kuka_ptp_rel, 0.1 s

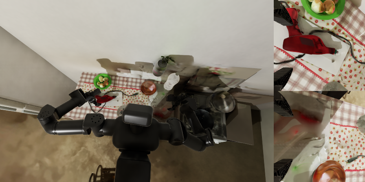R joints 24 -53 -6 -125 19 20 81, 274 -296 156, -2 34 -94, 100 4 0, 105. L joints -66 98 -101 -121 39 34 -26, 266 416 131, 14 -22 -97, -83 -56 1, 105. Camera -3 5 1350, 31 2 -95, 8 -100 1

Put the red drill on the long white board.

L: PTP_REL {A1 0.06, A2 -0.09, A3 -0.09, A4 0.04, A5 0.03, A6 -0.03, A7 0.09}
